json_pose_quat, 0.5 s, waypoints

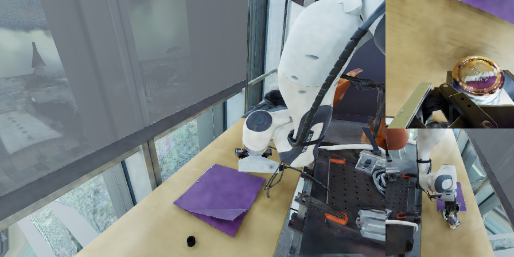R 572 -108 35, 27 -55 -79, 90 44 -1, 64. Camera 316 579 517, 59 -70 -40, -79 -61 -9
{"arm": {"position": [0.572, -0.108, 0.035], "rotation": [0.274, 0.500, 0.803, -0.175], "gripper": 0.064}}

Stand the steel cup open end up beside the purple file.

{"arm": {"position": [0.572, -0.109, 0.036], "rotation": [0.271, 0.499, 0.805, -0.174], "gripper": 0.024}}
